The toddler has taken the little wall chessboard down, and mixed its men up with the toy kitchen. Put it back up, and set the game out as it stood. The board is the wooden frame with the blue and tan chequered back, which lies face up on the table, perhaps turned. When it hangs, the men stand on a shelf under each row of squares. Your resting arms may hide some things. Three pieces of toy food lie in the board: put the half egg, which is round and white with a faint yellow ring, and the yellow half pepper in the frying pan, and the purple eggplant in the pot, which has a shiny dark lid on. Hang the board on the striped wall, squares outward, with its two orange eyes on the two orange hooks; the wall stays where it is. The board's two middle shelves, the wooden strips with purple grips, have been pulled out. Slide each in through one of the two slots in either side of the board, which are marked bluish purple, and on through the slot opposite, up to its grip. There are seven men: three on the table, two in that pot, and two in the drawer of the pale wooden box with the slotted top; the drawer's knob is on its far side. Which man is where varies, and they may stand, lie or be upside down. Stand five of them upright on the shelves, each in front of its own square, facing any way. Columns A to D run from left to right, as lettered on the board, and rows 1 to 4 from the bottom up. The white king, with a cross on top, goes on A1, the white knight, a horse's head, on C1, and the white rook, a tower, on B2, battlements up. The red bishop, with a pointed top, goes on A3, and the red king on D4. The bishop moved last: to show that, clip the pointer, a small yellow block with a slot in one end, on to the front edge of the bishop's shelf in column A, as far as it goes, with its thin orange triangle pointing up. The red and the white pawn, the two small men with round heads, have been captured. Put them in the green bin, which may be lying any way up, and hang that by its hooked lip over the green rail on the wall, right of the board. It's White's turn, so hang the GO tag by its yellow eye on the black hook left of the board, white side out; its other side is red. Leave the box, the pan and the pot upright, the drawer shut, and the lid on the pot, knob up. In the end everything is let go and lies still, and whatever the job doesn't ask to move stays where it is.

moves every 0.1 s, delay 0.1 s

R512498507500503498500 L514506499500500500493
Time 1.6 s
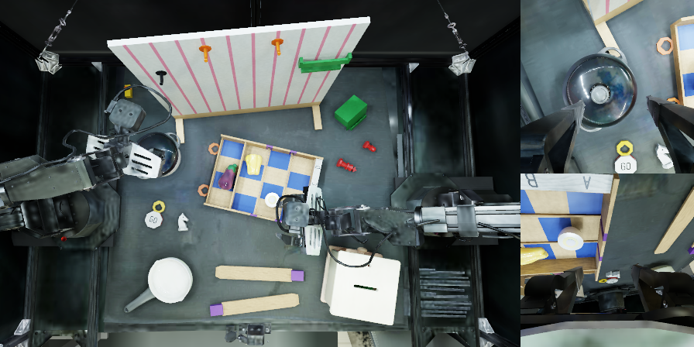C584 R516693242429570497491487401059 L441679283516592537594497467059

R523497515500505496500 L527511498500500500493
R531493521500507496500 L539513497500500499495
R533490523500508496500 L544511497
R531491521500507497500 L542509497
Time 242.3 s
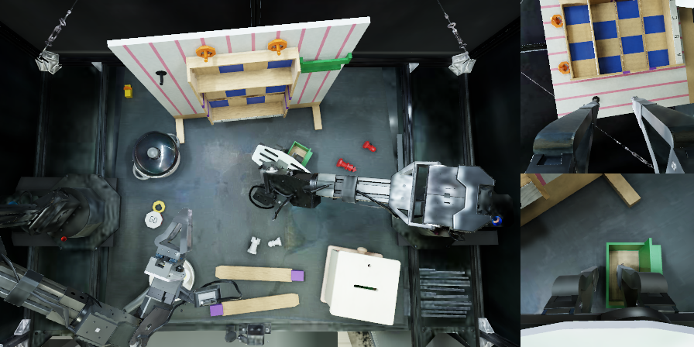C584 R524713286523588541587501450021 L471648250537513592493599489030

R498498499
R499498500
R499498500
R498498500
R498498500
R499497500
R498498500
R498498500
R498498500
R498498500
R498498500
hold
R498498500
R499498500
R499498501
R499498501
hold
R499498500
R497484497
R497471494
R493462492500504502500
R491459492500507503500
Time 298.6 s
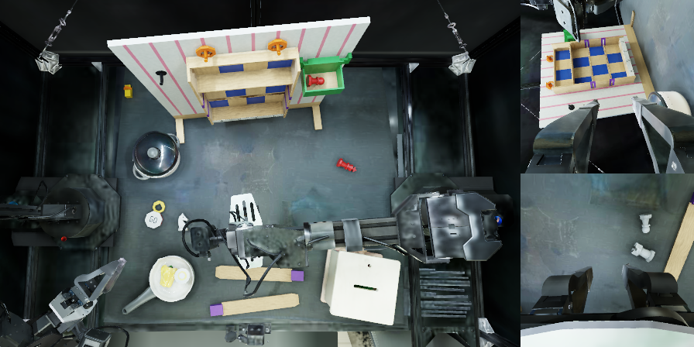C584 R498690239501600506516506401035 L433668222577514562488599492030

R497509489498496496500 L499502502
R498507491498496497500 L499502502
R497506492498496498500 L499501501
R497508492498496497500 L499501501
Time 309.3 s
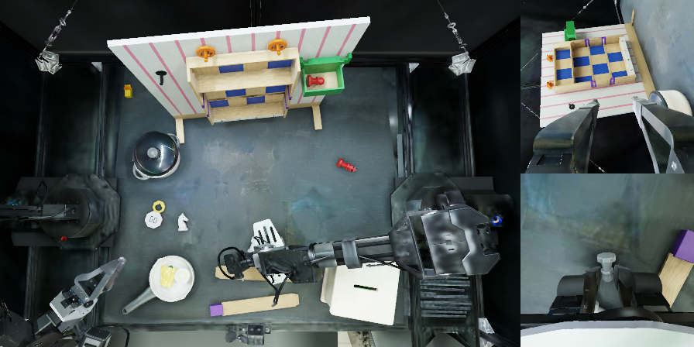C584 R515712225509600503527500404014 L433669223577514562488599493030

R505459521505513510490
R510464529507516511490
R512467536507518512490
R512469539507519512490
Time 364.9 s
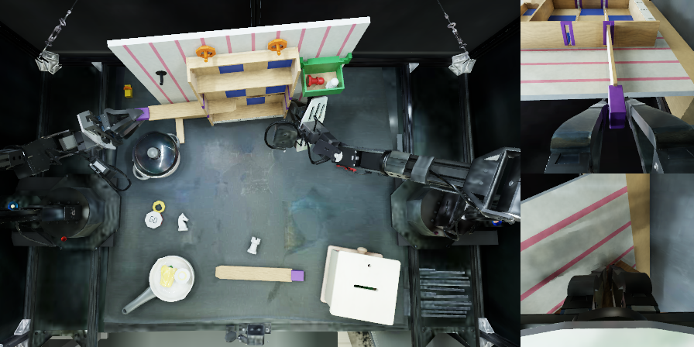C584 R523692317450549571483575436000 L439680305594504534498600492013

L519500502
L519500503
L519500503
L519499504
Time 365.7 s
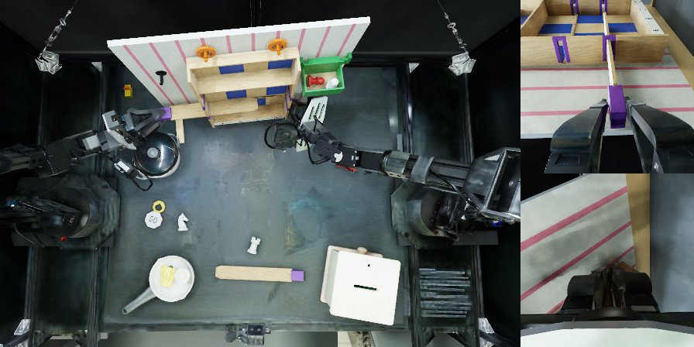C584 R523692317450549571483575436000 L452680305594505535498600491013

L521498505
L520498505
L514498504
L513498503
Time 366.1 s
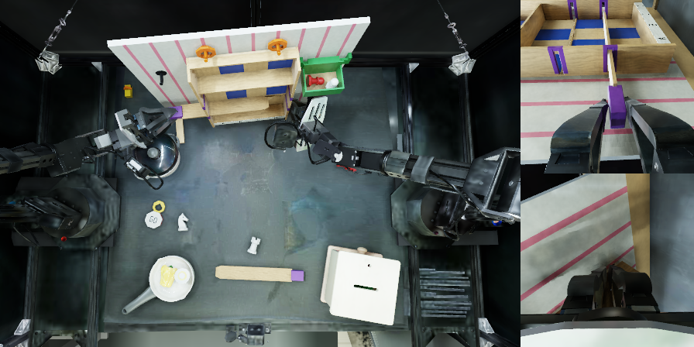C584 R523692317450549571483575436000 L458680306594505535498600491013

L512498504
L513498503
L510498503
L509498502
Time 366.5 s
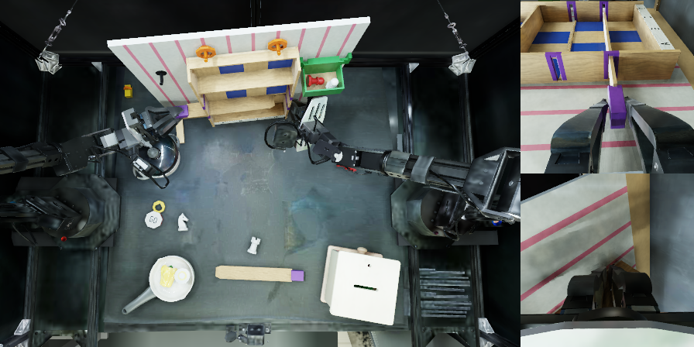C584 R523692317450549571483575436000 L461680306593505535498600491013

L509498503
L510498502
L510498503
L509499503
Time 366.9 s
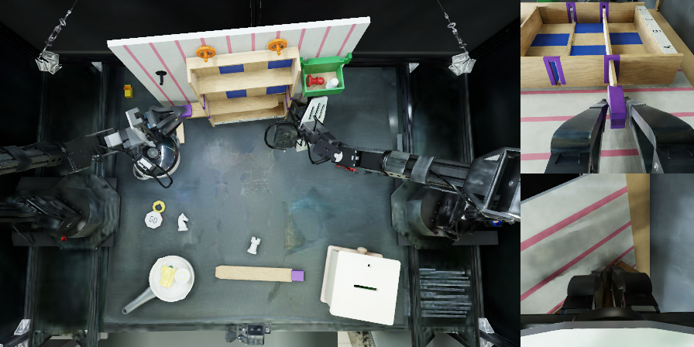C584 R523692317450549571483575436000 L463680307593505535498600491013

L507498502
L505498502
L504498502
L503498502
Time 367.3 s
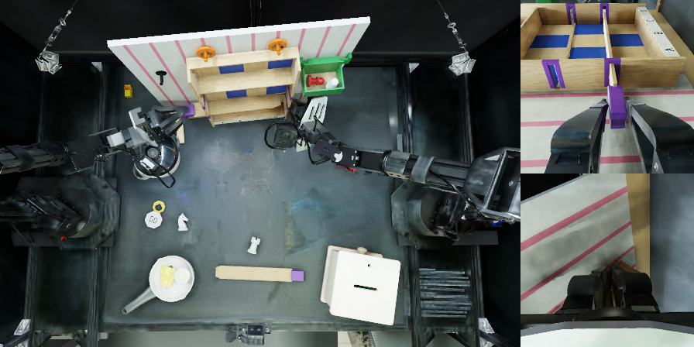C584 R523692317450549571483575436000 L464680307593505535498600491013

L503498502
L503499501
L503498501
L503499501
L503499501
L503499501
L503498502
L503498502
L503499502
L505498502
L509497502502499501490
L511497503503499501490
L511497503503499500490
L511497503
L511497503
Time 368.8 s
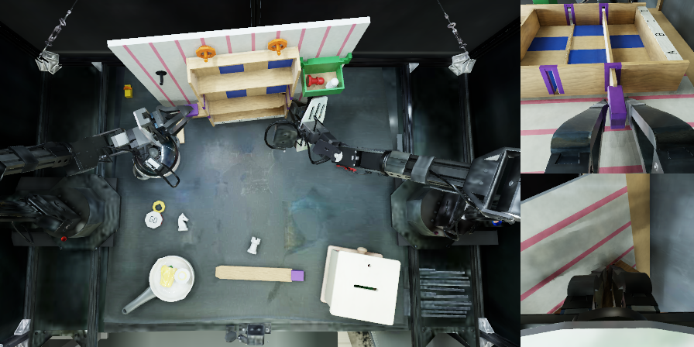C584 R523692317450549571483575436000 L467680307593505537498600493013

L509496503
L508497502
L509497503
L509497503
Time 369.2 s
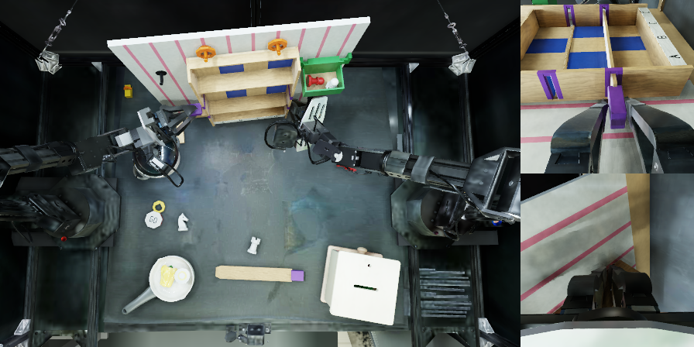C584 R523692317450549571483575436000 L469680307593505537498600492013

L509497503
L509498503
L508497503
L507497502
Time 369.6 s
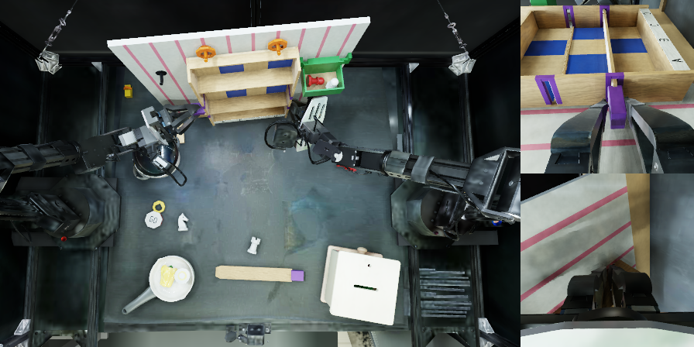C584 R523692317450549571483575436000 L471680308593505537498600493013

L505497502
L503497502
L503498502
L503498502
L503497502
L503498502
L503498502
L503498502
L503498502
L503497502
L503497502
L503498502
L503497502
L503498502
L506497502
L508497502
L508497503
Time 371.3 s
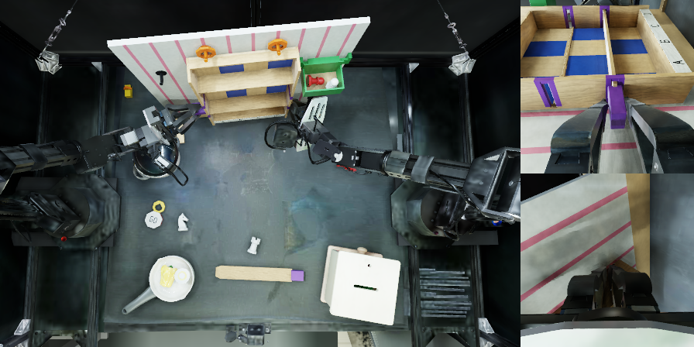C584 R523692317450549571483575436000 L471680308593505538498600493013

L508496501
L507496501
L507497500
L507497500
L507496501
L507496500
L507497500
L507497500
L507496500
L507497500
L507497500
L507496500
L507496500
L507497500
L507496500
L507497500
L507496500
L507496500
L507496500
L507496501
L507496500
L507496501
L508496500
L507496500
L506496500
L504497500
L503496500
L502496500
L501497501501502500524
L502498500501502501524
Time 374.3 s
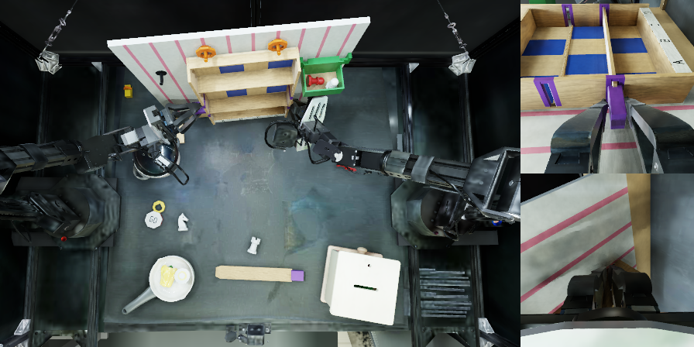C584 R523692317450549571484575436000 L471680308593505537497600493017

L502498501501501500519
R502500503 L501496503
R503500504 L501494503
R502500503 L501495503
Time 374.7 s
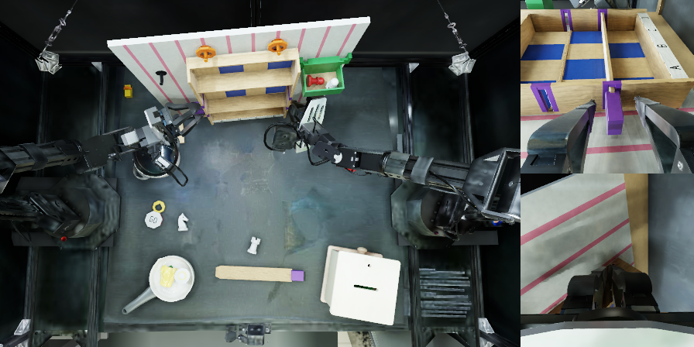C584 R522692316449550571484575436000 L472681308593506536496600492036

R503501503 L501496503
R502500503 L501496503
R502500502 L501496503
R502500502 L501496503
R502501503 L501495503
R502501503 L501495503
R503500503 L501496503
R503501503 L501496503
R502500503 L501495503
R502500502 L501496503
R502500503 L501496503
R502500503 L501495503
R502500503 L501495503
R502500503 L501496503
R503500504 L501495503
R502500503 L501496504
R502500502 L501496503
R502500502 L501495503
R507499500 L488495499
R511498499 L476495494
R518492490 L465493490
R521485482 L462490488502501499500
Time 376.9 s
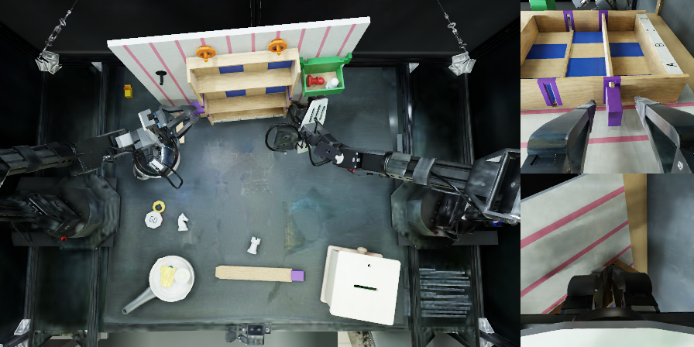C584 R524692315450550571484575436000 L466680305593506536497600493036

R520486473499500499500 L472485479503506500500
R516491467497500498500 L481480473503510500500
R513494469496500497500 L489479471503512500500
R510500466493501496500 L493483472503513501500
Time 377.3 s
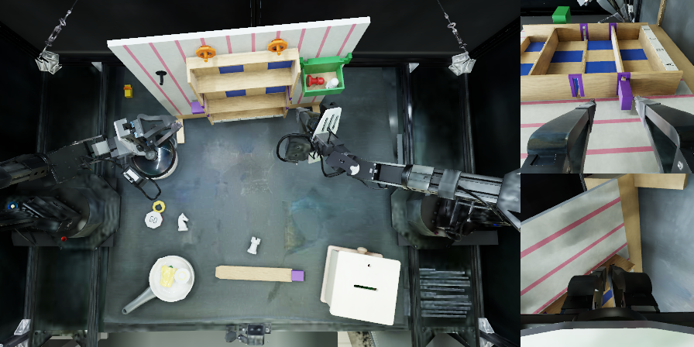C584 R530687306451552570485574435000 L458674296597504526497600495036

R505506461490501494500 L495486473503513501500
R503509456488502493500 L496487472503513501500
R501506468491501496500 L497492482502508501500
R497503470491502497540 L498495483502508500500
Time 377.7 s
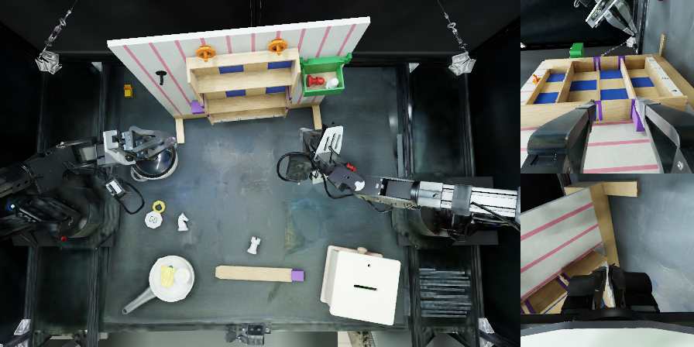C584 R531689292456563564490568427000 L457669286599504511496600498036

R495503467490502495540 L500496479502511500500
R492504459489501494540 L500494476502513500500
R493504469492500496520 L500496484501509500500
R492505470492501496507 L501499485501508500500
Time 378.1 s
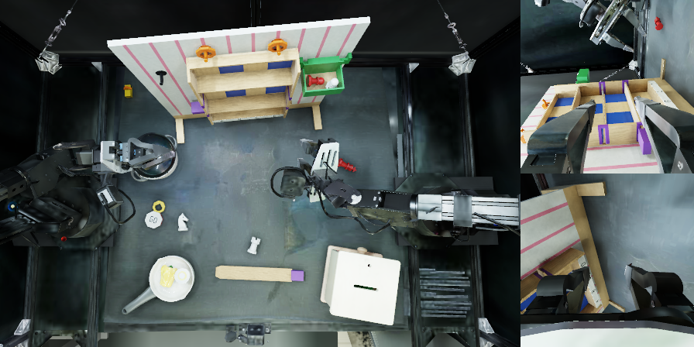C584 R530690281461572558491560420048 L458668277600504497496600500036

R490507467490501494500 L502500482501510500500
R488508459489500493500 L503500477501513499500
R490507469492500495500 L503501483500510500500
R489507470492500495500 L505503484500510500500
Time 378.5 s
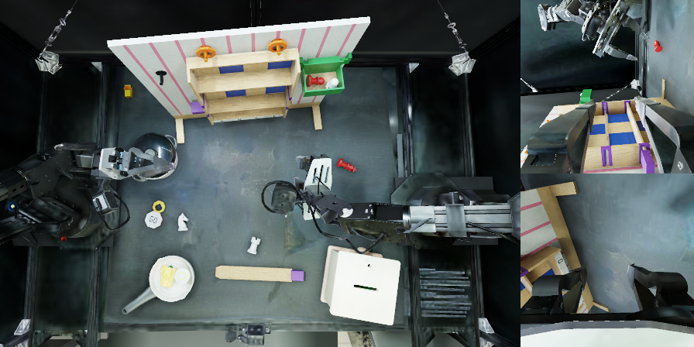C584 R527691270467580550493551414049 L458668270599503485497600501036

R486507467491500494500 L506505483501511500500
R483507460489500494500 L508507480502513499500
R487505470492499496500 L507503487502510499500
R486505471492500495500 L508506488501510499500
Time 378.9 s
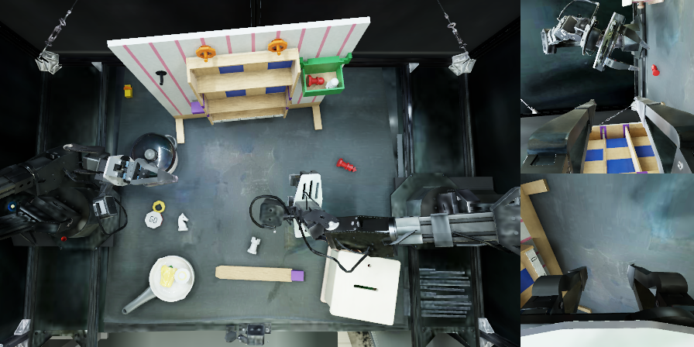C584 R523693259472587542495542409049 L460671263596503472497600501036

R483506469491500494500 L509509486502511499500
R479507462490500494500 L510513481501514499500
R485505471493499496500 L508508488501510499500
R484504472492499496500 L509511489501510499500
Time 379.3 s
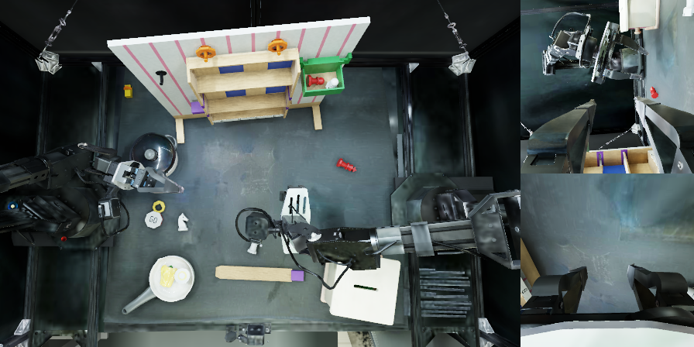C584 R518695249479592533495533406049 L462674257591503459497600501036

R480504469491499495500 L511515488501511498500
R476505464490500495500 L513519485501513498500
R482504473493499496500 L510513490501509499500
R481503473493499496500 L509512492501508499500
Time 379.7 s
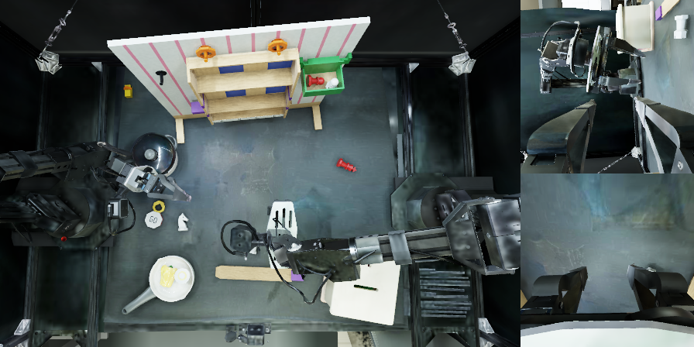C584 R512697239485596524496524403049 L465680252585502448498600501036

R477502470491500496500 L510513493501508498500
R474503465490500495500 L512516492501510498500
R481502474493499497500 L509510495501507498500
R480502474493499497500 L505505498501504499500
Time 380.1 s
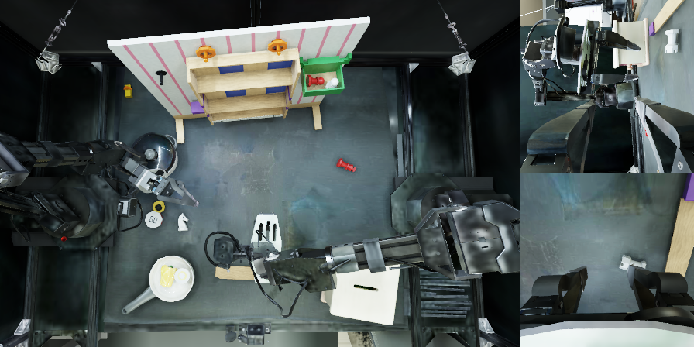C584 R505698230491598515495515401049 L468685250580502440498600500036

R477501473492499497500 L502500501
R476500473492499497500 L501499502
R480500476493499497500 L502499502
R486499484495498499500 L502499502
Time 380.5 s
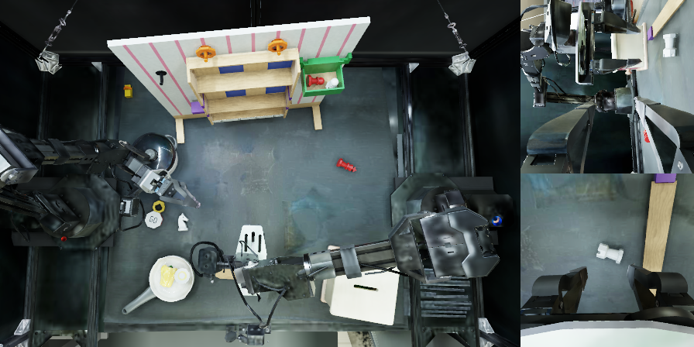C584 R498699222496600507494507400049 L468685250580502440498600500036

R488498486496498499500 L501499501
R488497487497498500500 L501498502
R489498488497498500500 L501498502
R490497489497498500500 L501498502
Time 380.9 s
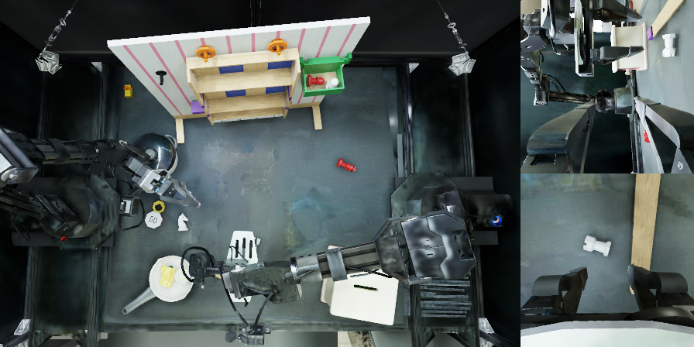C584 R495700219498600504494504400049 L468686250580502440498600500036

R491497490497498500500 L501498502
R492497491497498500500 L501498502
R492497491 L501498502
R492497492 L501499502
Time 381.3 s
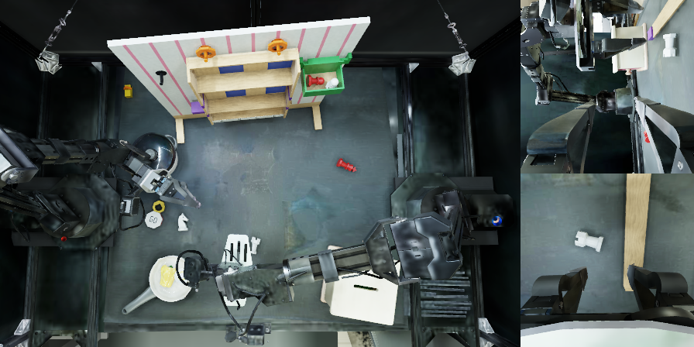C584 R493700217499600502494501400049 L469685250579501439498600500036

R493497492498498501500
R495496493
R496496495
R497496496
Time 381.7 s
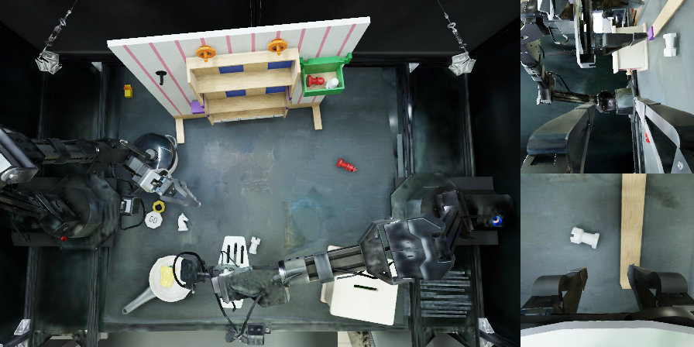C584 R491700215500600501494501400049 L469685250579501439499600501036

R498496496
R497496496
R497496496
R498496496
R498497496
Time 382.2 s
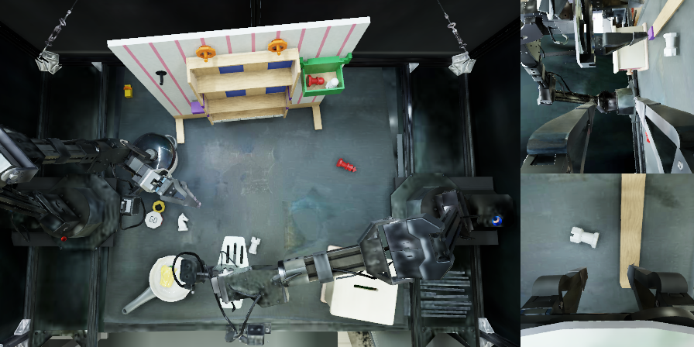C584 R491700215500600500494500400049 L469685250579501439499600501036

R498496496
R498497497
R497496496
R498497496
R498496496
R498496496
R498496497
R508500491
R519503484
R529504479
R533500477
R532502479
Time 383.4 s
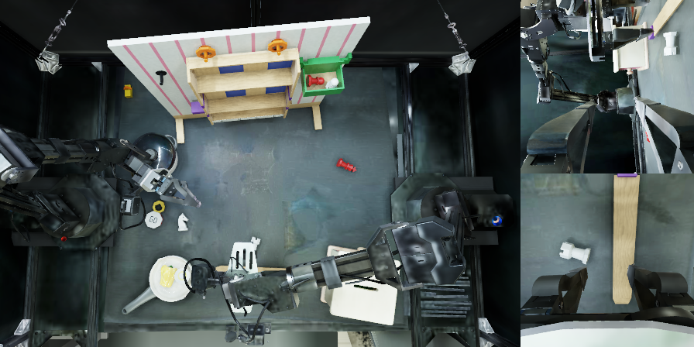C584 R500705210501600501496501400049 L469685250579501439499600501036

R530504481
R519501488
R510504492499500501500
R506509497
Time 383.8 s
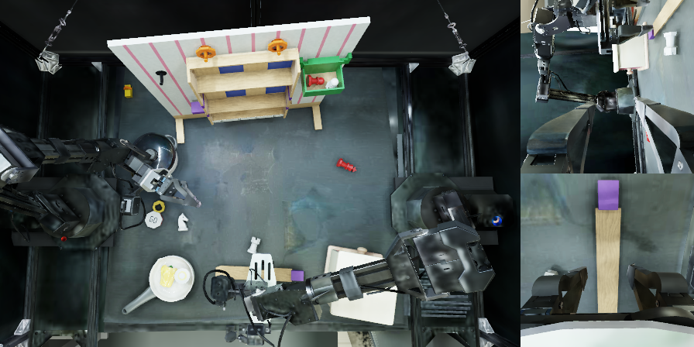C584 R507708205500600500496500400049 L469685250579501439499600501036

R505507498
R503509499
R502511499
R502513499
